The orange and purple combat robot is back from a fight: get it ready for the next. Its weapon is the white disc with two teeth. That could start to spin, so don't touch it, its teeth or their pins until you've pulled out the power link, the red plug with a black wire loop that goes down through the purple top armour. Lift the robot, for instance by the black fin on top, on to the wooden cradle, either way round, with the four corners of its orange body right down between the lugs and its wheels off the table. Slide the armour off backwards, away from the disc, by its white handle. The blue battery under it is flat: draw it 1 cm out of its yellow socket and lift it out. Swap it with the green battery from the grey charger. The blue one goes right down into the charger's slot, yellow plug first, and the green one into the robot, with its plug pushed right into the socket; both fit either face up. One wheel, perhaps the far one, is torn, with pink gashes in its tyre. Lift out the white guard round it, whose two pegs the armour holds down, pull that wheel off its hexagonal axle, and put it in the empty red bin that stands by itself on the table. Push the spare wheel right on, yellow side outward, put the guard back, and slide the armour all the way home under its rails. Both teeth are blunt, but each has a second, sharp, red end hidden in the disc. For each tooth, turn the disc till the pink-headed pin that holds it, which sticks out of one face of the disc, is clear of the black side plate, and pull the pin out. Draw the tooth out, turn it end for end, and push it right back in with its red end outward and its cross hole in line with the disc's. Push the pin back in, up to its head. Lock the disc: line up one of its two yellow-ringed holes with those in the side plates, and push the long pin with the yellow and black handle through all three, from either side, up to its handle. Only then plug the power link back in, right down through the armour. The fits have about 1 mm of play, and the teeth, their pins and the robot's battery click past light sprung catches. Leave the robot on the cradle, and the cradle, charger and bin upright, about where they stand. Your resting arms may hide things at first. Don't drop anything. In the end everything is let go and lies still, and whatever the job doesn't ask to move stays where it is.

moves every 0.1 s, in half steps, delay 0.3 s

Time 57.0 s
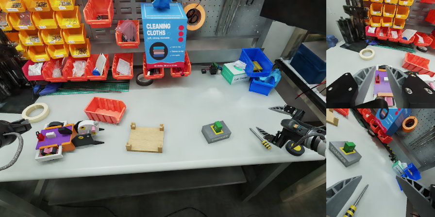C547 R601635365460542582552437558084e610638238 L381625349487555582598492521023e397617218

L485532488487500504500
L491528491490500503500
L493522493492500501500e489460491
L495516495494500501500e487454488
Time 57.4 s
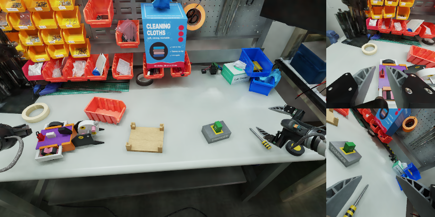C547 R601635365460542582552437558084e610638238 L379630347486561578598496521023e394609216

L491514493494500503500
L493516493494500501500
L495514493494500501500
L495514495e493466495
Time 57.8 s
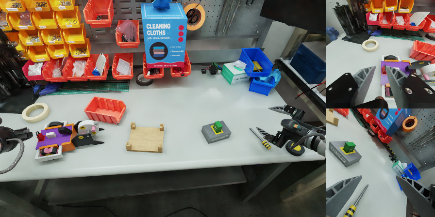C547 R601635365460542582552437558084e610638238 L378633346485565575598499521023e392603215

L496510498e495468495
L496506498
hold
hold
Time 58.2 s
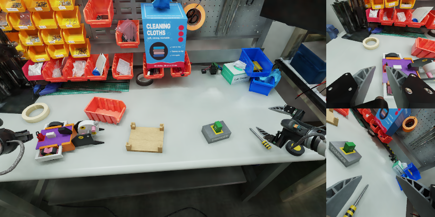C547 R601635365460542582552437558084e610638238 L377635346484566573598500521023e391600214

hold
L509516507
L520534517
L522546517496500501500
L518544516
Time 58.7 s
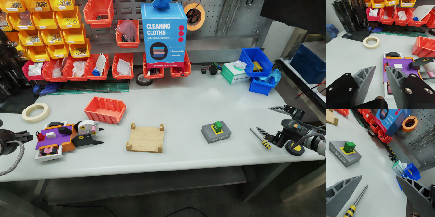C547 R601635365460542582552437558084e610638238 L378636347484566574598499521023e391597215

L510536513
L503532510
L497524510
L495520507
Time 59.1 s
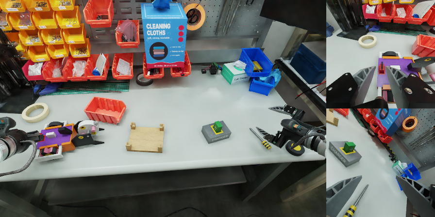C547 R601635365460542582552437558084e610638238 L381643351484566573598500521023e390589218

L495518507
L497512506
L497512506
L497512508
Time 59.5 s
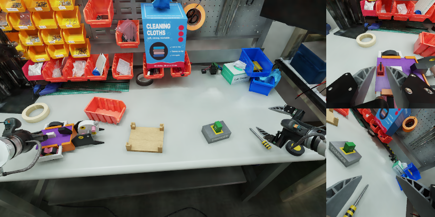C547 R601635365460542582552437558084e610638238 L381646353484567573598500521023e390581222

L497512508
L498506504
hold
hold
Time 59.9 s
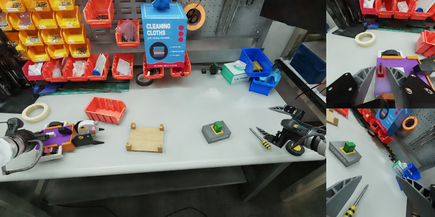C547 R601635365460542582552437558084e610638238 L381648355484567573598500521023e390577225

hold
L500502500500498500476
L500500500500498500476
L500500500500500500489
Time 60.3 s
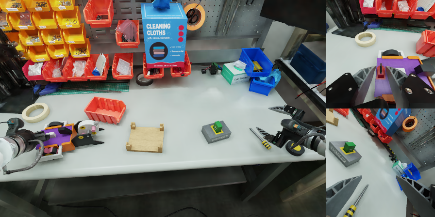C547 R601635365460542582552437558084e610638238 L381648355484567573598500521023e391576225

L500500500500500500489
L500500500500500500489
L500480500
L500460500
L500442502
L500438502
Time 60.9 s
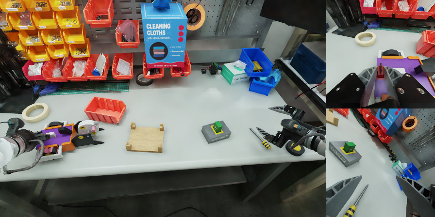C547 R601635365460542582552437558084e610638238 L381648354484568572598501522011e390576225

L482452500
L464470496
L445506491
L443532489
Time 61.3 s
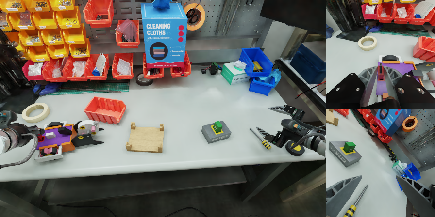C547 R601635365460542582552437558084e610638238 L380637354484567572598501521011e390578223

L451540488
L469544492
L480542496
L487542492
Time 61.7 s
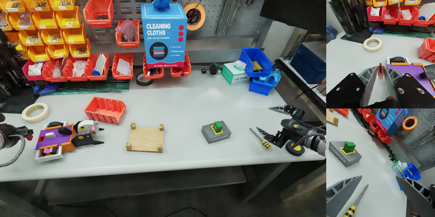C547 R601635365460542582552437558084e610638238 L370641352484567573598500521011e390581221

L491530495
L494524497
L496522500
L498520500
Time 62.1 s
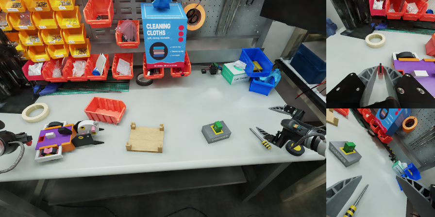C547 R601635365460542582552437558084e610638238 L367648352484567573598500522011e390581222

L500518498
L500512498
L500512498
L500514500
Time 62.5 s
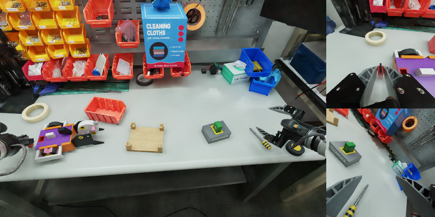C547 R601635365460542582552437558084e610638238 L367651352484567573598500522011e390580223

L500514500
L498508498
hold
hold
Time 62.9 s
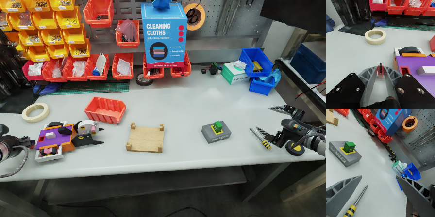C547 R601635365460542582552437558084e610638238 L367653352484567573598500522011e390579223

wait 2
L498500500500500500519
L500500500500502500519
L500500500500500500515
hold
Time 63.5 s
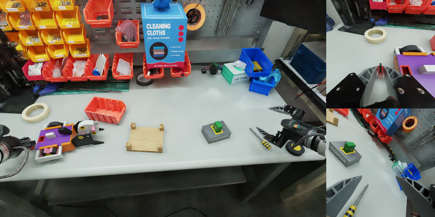C547 R601635365460542582552437558084e610638238 L367654352484567572598500522014e390579224

hold
hold
hold
R485500494503492488500 L506482483
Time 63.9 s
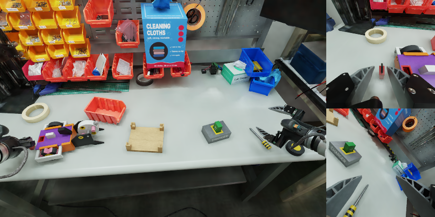C547 R601635365460542582552437558084e610638237 L366654352484567572598500522029e390583222

R469500488507484477500 L511464463
R464500485507482475500 L524444471507500491513
R465500486507482475500 L534424484516498484513
R471500488507484479500 L524430485514498488507
R473502491506486481500 L539456491510498485500e506514481
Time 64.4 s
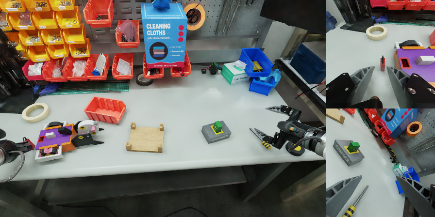C547 R597634363458543580539429559084e610638236 L369650345486569571598498521034e391596215

R471502490506486481500 L558466503510500481500e502498486
R469500488506484481500 L566474504508500483500
R471500488506484481500 L567478508506500481500
R471502488507484479500 L573480513509500479500
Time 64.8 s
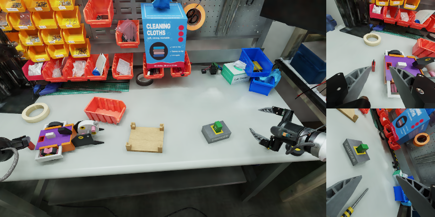C547 R591634361456546577521421558084e612636235 L378639344493564577596485522041e393607210

R471500488508484481500 L567484514508500483500
R465500488509480477500 L567492512506500483500e498490498
R460500485511478473500 L567492512506500481500e496486500
R456500484512476471500 L552500506504502486500
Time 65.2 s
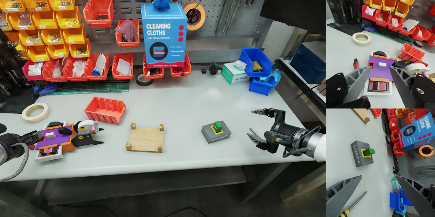C547 R585634359454548575503417555084e613635234 L392635346501560580593470521041e394608210

R456500482511474473500 L534502504501500492500
R456500482513474473500 L516504500
R458500485513476473500 L506500501
R456500484511474473500
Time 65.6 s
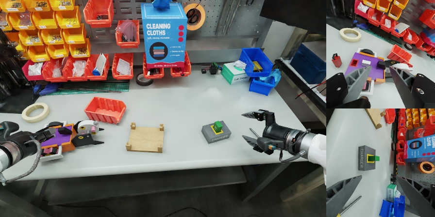C547 R578634356452551571481414548084e614634233 L401634348507556582590460520041e394607209

R456500482513474473500
R458498483513474473500
R456500482513474475500
R456498484515472476500
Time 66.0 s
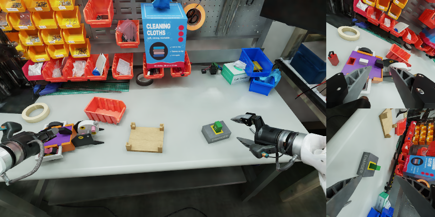C547 R568634353449554567454417531084e616631234 L403634348507556582589460520041e394607210

R456498484515472476500
R456498484515472476500
R456498484515472476500
R456498482515472478500e519472510
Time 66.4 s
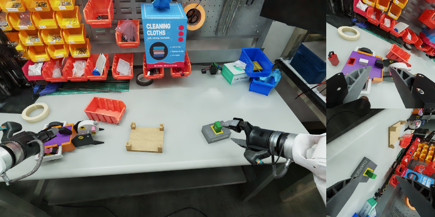C547 R560634349446557562435425512084e618629235 L403634348507556582589460520041e394607210

R456498482515472478500e523464509
R458504483515472476500
R456502482515470478500
R456498482515470480500e518464516
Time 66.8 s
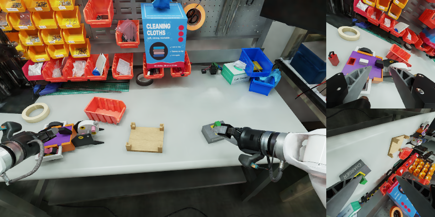C547 R551633346444559558423437490084e620625238 L403634348507556582589460520041e394607210

R456498482515472480500e524452517
R458504481515470478500
R456502480517470480500
R458500483517470480500e515454522
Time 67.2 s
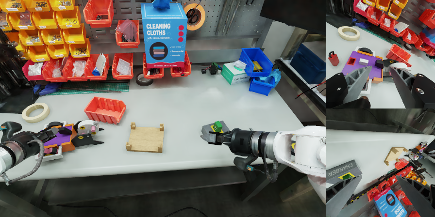C547 R542633343442562553419452468084e623620241 L403634348507556582589460520041e394607210

R454500482516470482500e523434523
R460504483517470480500
R458504481517468480500
R458502481516468482500e502466531
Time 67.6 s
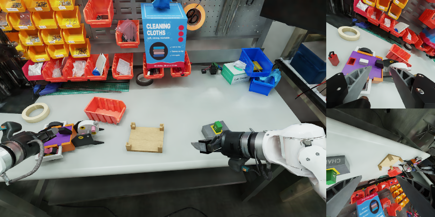C547 R534633340440564548422469445084e625613246 L403634348507556582589460520041e394607210

R462502483514472486500e501472528
R477506487507482489500 Le499490496
R479504489505486491500 Le499490496
R479500491507486493500e498488516
